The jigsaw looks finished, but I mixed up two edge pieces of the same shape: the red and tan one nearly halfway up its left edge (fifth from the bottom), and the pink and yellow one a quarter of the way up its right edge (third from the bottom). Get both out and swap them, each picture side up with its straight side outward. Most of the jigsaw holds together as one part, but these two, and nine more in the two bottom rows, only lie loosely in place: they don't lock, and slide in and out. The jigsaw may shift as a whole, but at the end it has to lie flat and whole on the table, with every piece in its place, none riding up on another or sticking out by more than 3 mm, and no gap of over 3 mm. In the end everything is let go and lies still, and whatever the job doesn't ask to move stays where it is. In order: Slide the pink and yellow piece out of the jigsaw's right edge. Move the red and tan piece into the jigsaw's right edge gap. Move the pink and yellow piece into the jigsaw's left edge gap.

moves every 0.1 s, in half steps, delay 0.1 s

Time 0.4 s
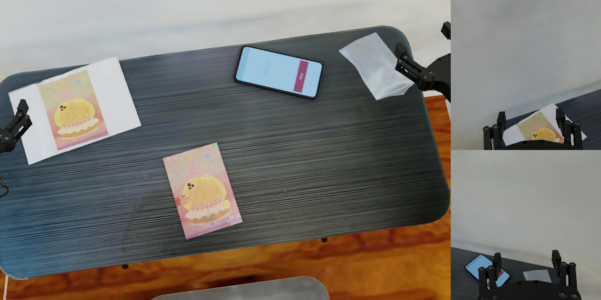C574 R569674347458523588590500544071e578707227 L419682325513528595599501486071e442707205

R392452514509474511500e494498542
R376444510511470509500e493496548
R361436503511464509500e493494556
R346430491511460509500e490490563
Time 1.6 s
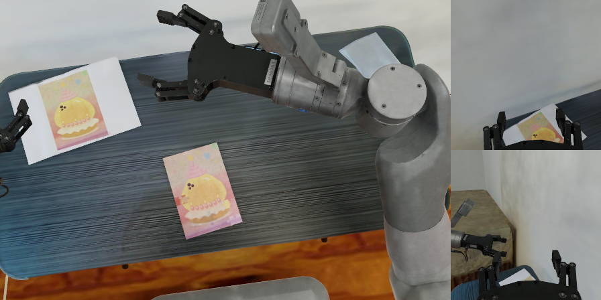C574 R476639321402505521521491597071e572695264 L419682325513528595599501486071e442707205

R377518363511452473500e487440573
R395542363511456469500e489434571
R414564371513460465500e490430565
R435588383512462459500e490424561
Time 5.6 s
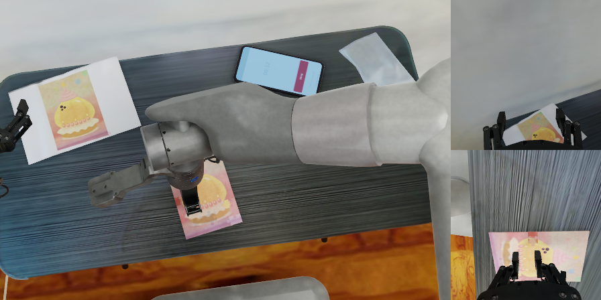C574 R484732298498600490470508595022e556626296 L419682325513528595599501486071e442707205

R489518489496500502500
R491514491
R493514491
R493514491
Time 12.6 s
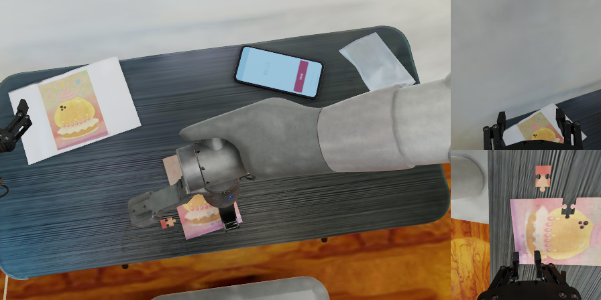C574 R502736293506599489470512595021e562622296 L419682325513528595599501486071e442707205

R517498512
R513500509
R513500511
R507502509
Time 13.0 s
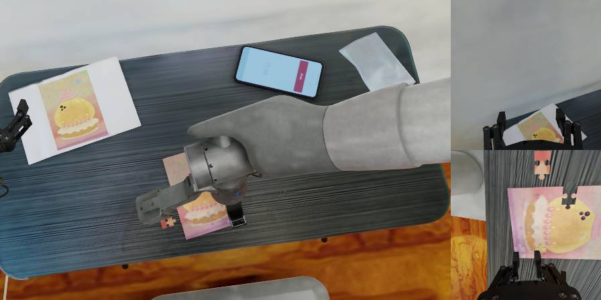C574 R505736294506599490470511595021e563620296 L419682325513528595599501486071e442707205

R503506506
R502504504
R502502504
R500500504
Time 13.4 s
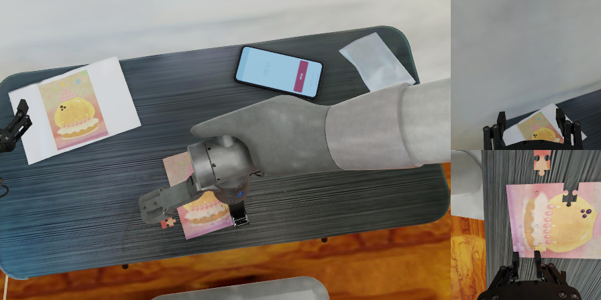C574 R505737294507599490470511595021e563621296 L419682325513528595599501486071e442707205

R500500504
R500498504
R500498504
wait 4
R500504502
R500508502
R502510500
R502510498
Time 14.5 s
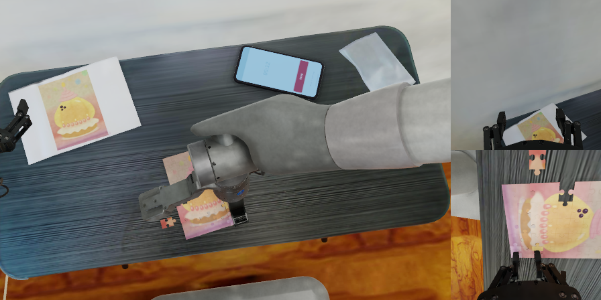C574 R505738295506599491471511595021e563621296 L419682325513528595599501486071e442707205

R500506498
R500504498
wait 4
R502500498
R504500500
R508500501
R510500501
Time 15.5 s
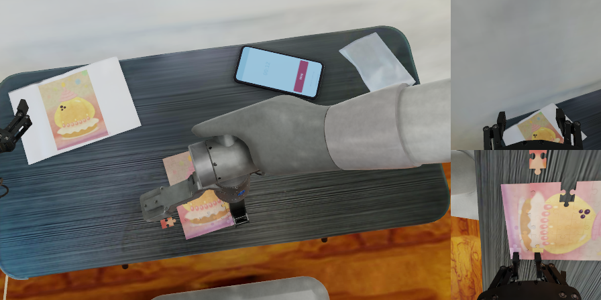C574 R505739295506599491470511595021e563621296 L419682325513528595599501486071e442707205

R514500503
R518500504
R522500504
R522500504
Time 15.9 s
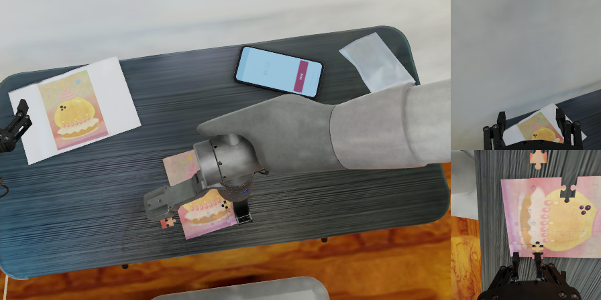C574 R507739296506599491470511595021e565621296 L419682325513528595599501486071e442707205

R522500506
R522500506
R522500504e518506502
R522500504e518506502
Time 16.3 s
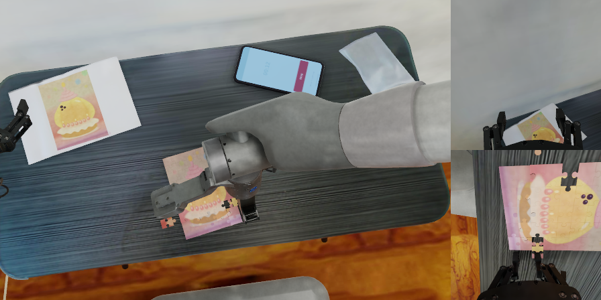C574 R510738297506599491470510595021e567620296 L419682325513528595599501486071e442707205

R516500500
R512500499
R508496499
R506492501
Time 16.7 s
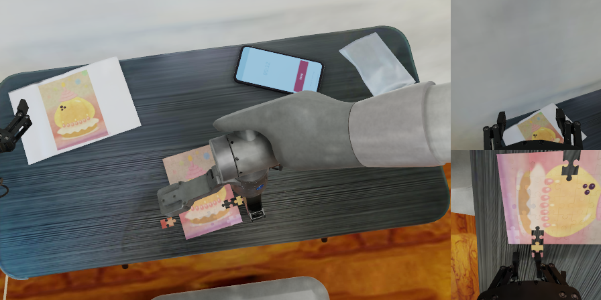C574 R512739298506599491470510595021e569621296 L419682325513528595599501486071e442707205

R503490506504500502500
R501488512510500505500
R499490514509502507500
R499494512507502507500e526508499
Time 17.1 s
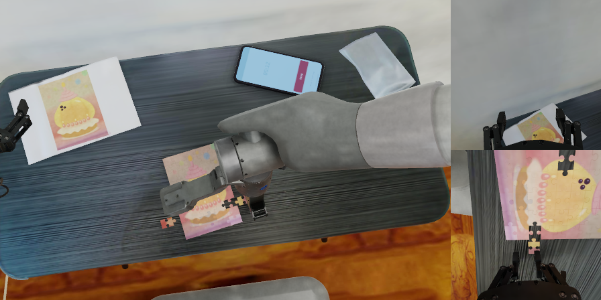C574 R512737299504600495470506595021e572620296 L419682325513528595599501486071e442707205

R499500510505500507500
R497504508503500506500
R499502506
hold
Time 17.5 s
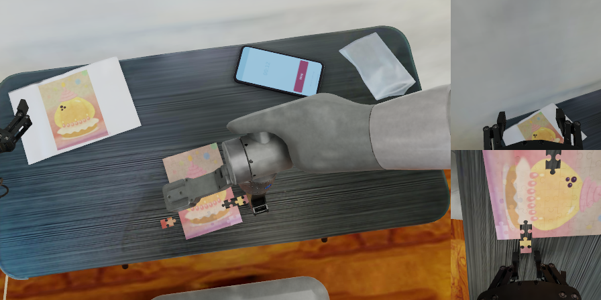C574 R512738302500600499470501595021e575621296 L419682325513528595599501486071e442707205

hold
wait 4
R496504498
R494506495502498500500
R496508496
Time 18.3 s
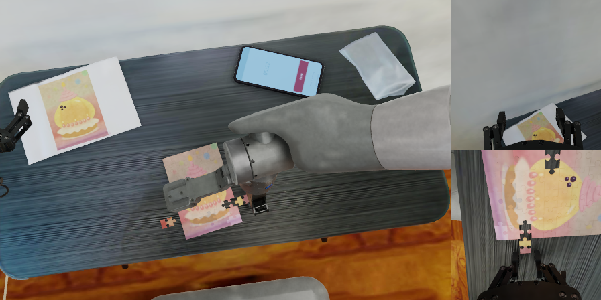C574 R512738302499600499470501595021e575622296 L419682325513528595599501486071e442707205

R498508496
R500506498
R500504500
hold
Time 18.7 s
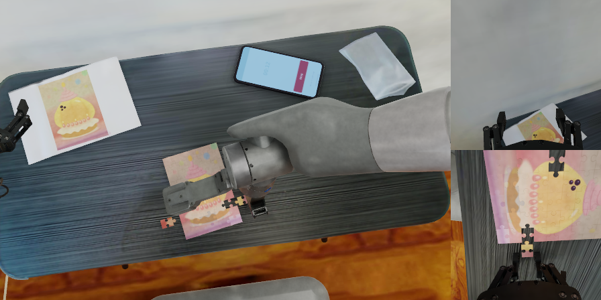C574 R512739301499600499469500595021e575623296 L419682325513528595599501486071e442707205

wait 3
R500502500500500500495
R500504500500500500495
hold
hold
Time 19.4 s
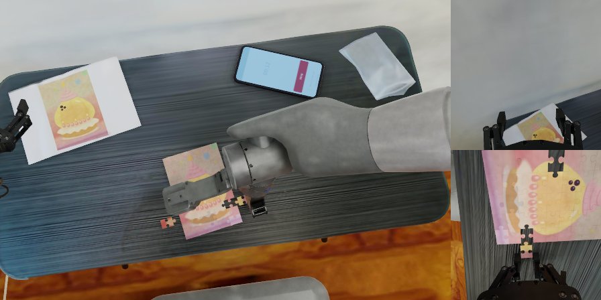C574 R512740301499600500469500595017e575623296 L419682325513528595599501486071e442707205

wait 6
R502502498498500500494
R502502498498500500494
R502502496
hold
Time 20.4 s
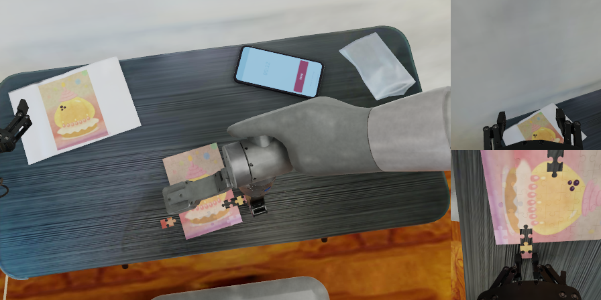C574 R512740301499600499469500595014e575623296 L419682325513528595599501486071e442707205

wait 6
R500496498500494500500
R500490498500490498500
R480480496500476498500
R456474500502464500500
R440476502504464500500
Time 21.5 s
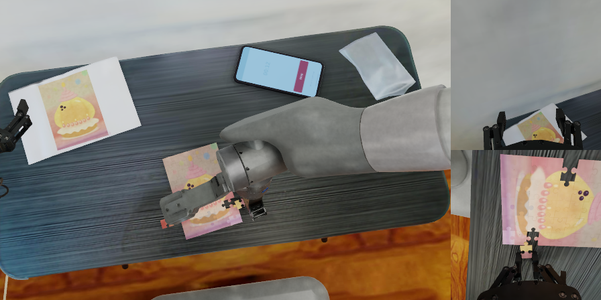C574 R509738300500600498457502590014e571621296 L419682325513528595599501486071e442707205

R432480499502466500500e446496499
R446484501502476500500e466506501
R446490497500474502500
R440492494500464502500
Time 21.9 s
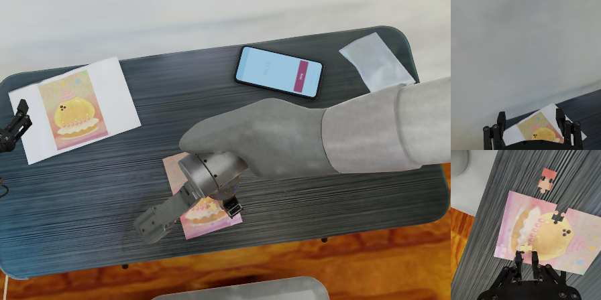C574 R498735299501600499438501578014e561619295 L419682325513528595599501486071e442707205

R460494500502432502500
R487494507502406500500e486490495
R505494509502400498500e502498500
R498496502500400502500
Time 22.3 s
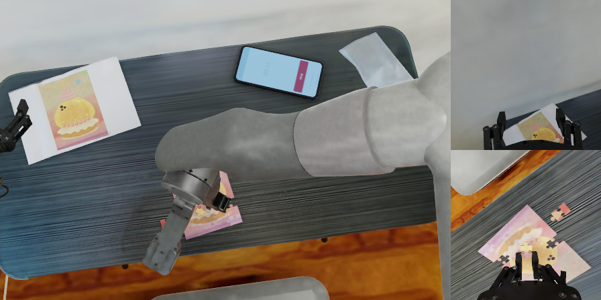C574 R491735298500600500405500532014e554617294 L419682325513528595599501486071e442707205

R502496504500400500500
R499494508502400500500e504508502
R499494508502400500500e513520507
R496498502498400502500
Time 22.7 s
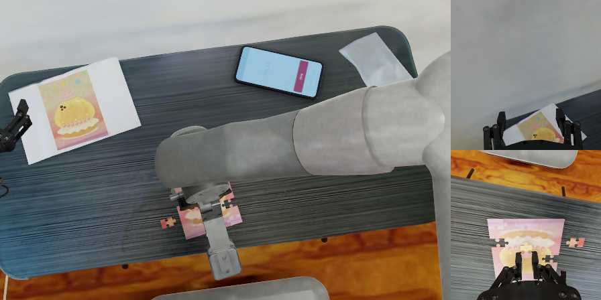C574 R492734298501600500410501456014e554617294 L419682325513528595599501486071e442707205

R496496502500400502500
R498496502500400500500
R498496500500400500500e525542510
R498498500498398500507e517528508
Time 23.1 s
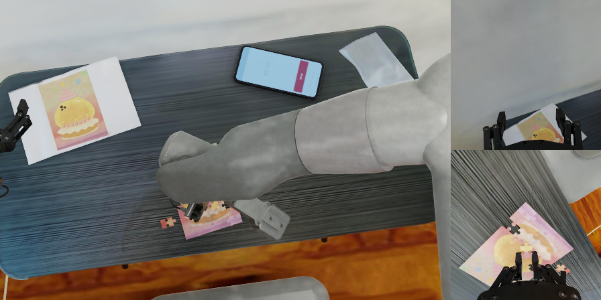C574 R492734298500600501465501406014e555620295 L419682325513528595599501486071e442707205

R473498493498420500500e474504497
R451498491500434496500
R460498498502464496500
R462498502502480500500
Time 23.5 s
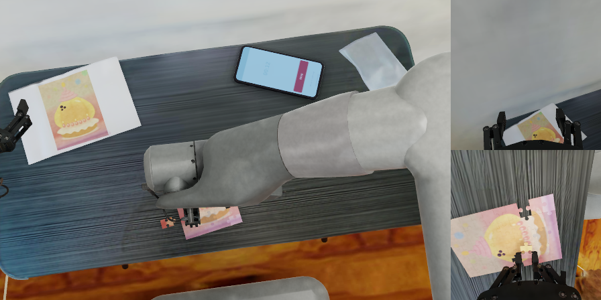C574 R486735296501600499513499401014e550623295 L419682325513528595599501486071e442707205

R459502506502480502500
R458500502502480502500
R471500505502486502500
R477500506502486502500
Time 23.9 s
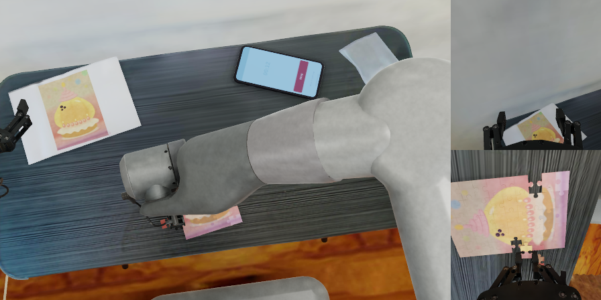C574 R479736295500600499527499404014e542623293 L419682325513528595599501486071e442707205

R479502506502484502500
R479500506502486500500e498524504
R480502500500490502500
R482502496500490502500
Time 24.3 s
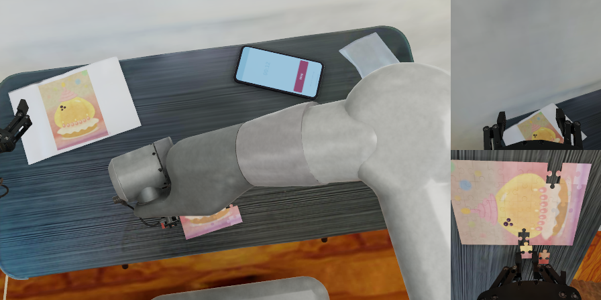C574 R475737296500600500538500407014e540625292 L419682325513528595599501486071e442707205

R486500501502492502500
R486504499500488504500
R488506503500480502500
R492502501498486502500
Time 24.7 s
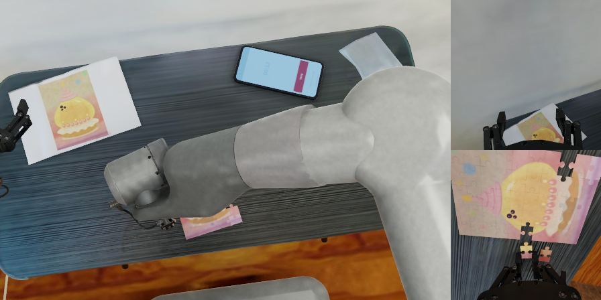C574 R473738296499600500547501412014e540628292 L419682325513528595599501486071e442707205

R492498499
R497496506
R497496506
R497496506
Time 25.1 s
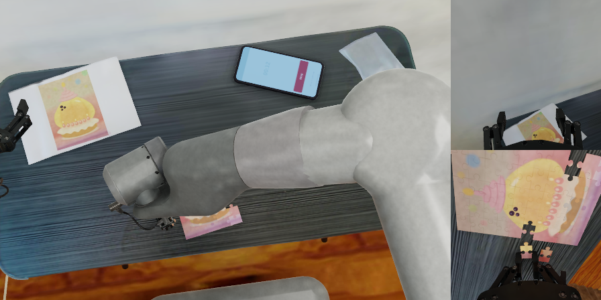C574 R472739295498600499550500414014e540630293 L419682325513528595599501486071e442707205

R497496506
R497498506
R500498504
hold
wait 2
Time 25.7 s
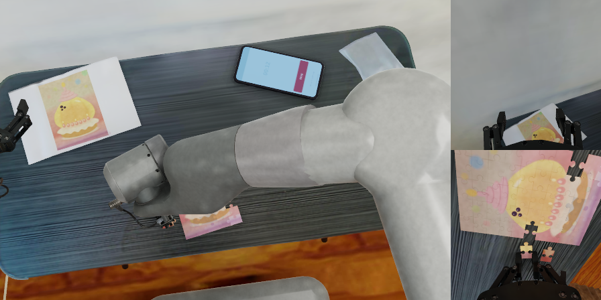C574 R472738296498600499550500413014e541630293 L419682325513528595599501486071e442707205

hold
R500498502500512500500
R500498502500526500500
R502502500500530500500
R502502500498528500500
R502506498498516500500
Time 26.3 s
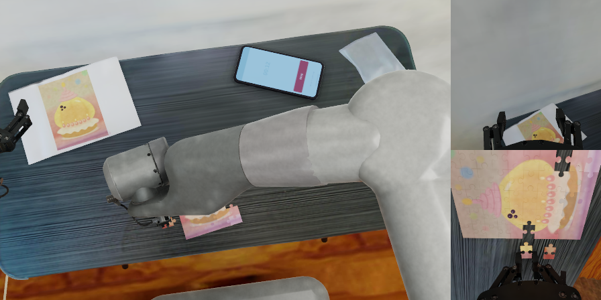C574 R472738297498600500535501406014e542633294 L419682325513528595599501486071e442707205

R500510500
R503508492
R506504484
R508502479
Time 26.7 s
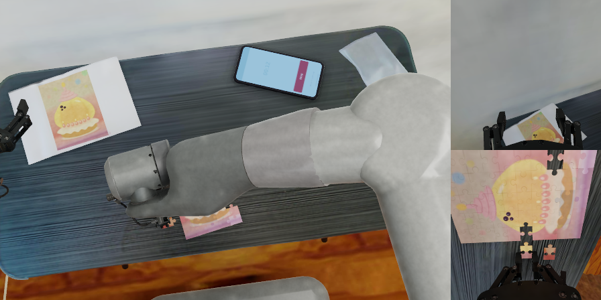C574 R472739296498600500530501405014e543635294 L419682325513528595599501486071e442707205

R508502479
R503502488
R500500496e494486497
R498498504498488500500e482468494
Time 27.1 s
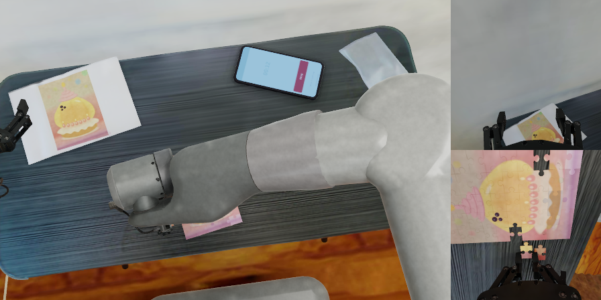C574 R473739293497600499530500405014e544635294 L419682325513528595599501486071e442707205

R495494514502476500500
R499496514504486498500
R497498510502486498500
R493498509500476498500
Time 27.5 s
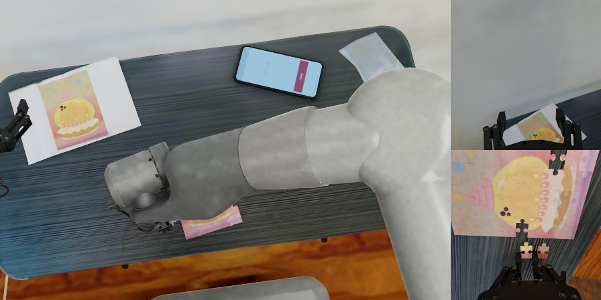C574 R472738294497600499542500409014e542630293 L419682325513528595599501486071e442707205

R497496512502484498500
R498502502
R498506496
R500506498e508516505
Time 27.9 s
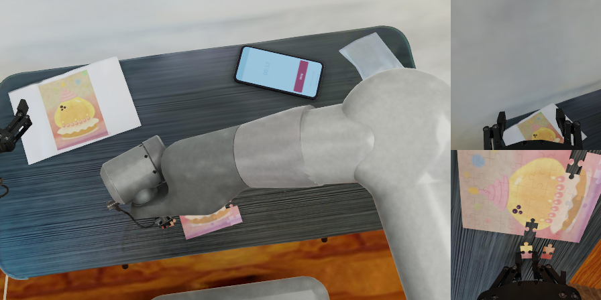C574 R472738296498600500549501413014e540630293 L419682325513528595599501486071e442707205

Re508514505
hold
hold
hold
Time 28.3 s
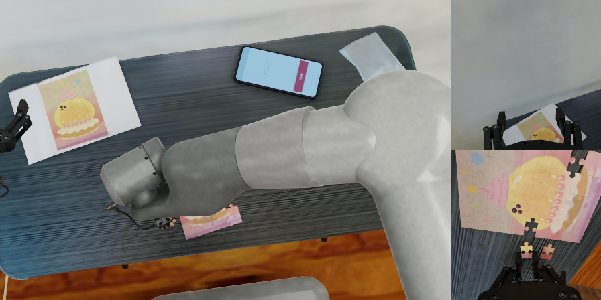C574 R472738296498600500550501413014e541632293 L419682325513528595599501486071e442707205

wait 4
R504504500
R506506503
R510506503
R510504503e516510506
R508502501e516512506
R506500497
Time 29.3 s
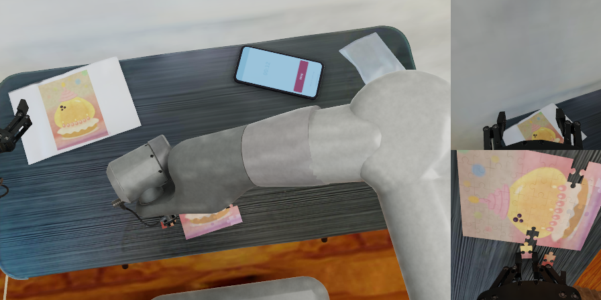C574 R474739297498600500549501413014e543633294 L419682325513528595599501486071e442707205

R505500494
R503500494
R501500494
R500498496
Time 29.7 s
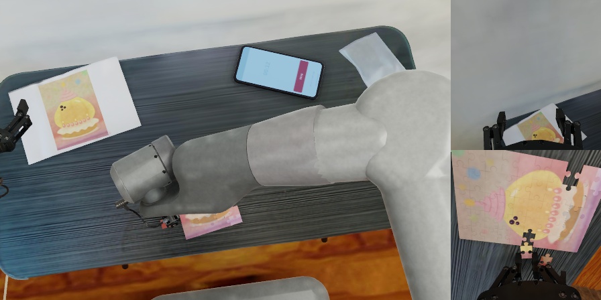C574 R475739296498600500549500413014e544634294 L419682325513528595599501486071e442707205

R502498498
R504500500
R502500502500508502500
R500500504500514502500
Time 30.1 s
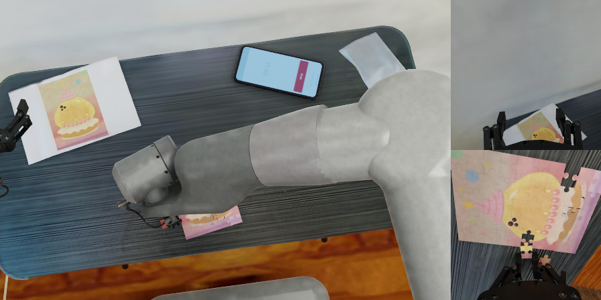C574 R475739296498600500548501412014e545634294 L419682325513528595599501486071e442707205

R498500500498518500500
R496500500500518500500
R496500502500518502500
R498500502500518502500
